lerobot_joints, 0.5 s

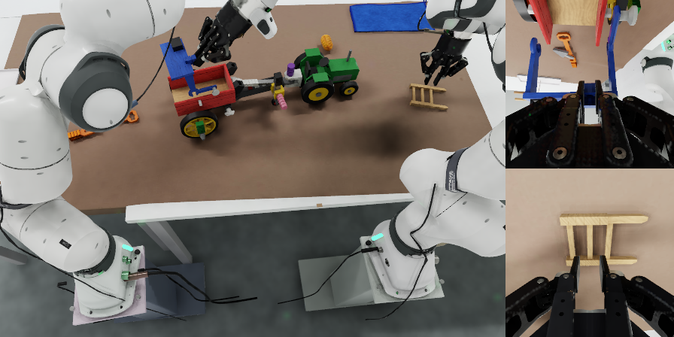R joints -58 4 38 -128 -4 122 -3, 455 -583 74, -18 4 -98, -24 -97 0, 25. L joints -42 27 -19 -72 27 54 24, 399 117 262, -21 71 -68, -96 -29 -1, 15. Camera -235 17 914, 44 -3 -90, -6 -100 0
{"right_j1.pos": -58.2, "right_j2.pos": 3.9, "right_j3.pos": 37.9, "right_j4.pos": -128.1, "right_j5.pos": -3.7, "right_j6.pos": 121.8, "right_j7.pos": -2.7, "right_grip.pos": 29, "left_j1.pos": -42.4, "left_j2.pos": 27.1, "left_j3.pos": -18.7, "left_j4.pos": -72.0, "left_j5.pos": 27.5, "left_j6.pos": 54.0, "left_j7.pos": 23.5, "left_grip.pos": 17}

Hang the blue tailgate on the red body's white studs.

{"right_j1.pos": -58.2, "right_j2.pos": 3.9, "right_j3.pos": 37.9, "right_j4.pos": -128.1, "right_j5.pos": -3.7, "right_j6.pos": 121.8, "right_j7.pos": -2.7, "right_grip.pos": 29, "left_j1.pos": -44.1, "left_j2.pos": 32.0, "left_j3.pos": -18.6, "left_j4.pos": -68.6, "left_j5.pos": 30.5, "left_j6.pos": 53.3, "left_j7.pos": 25.3, "left_grip.pos": 0}
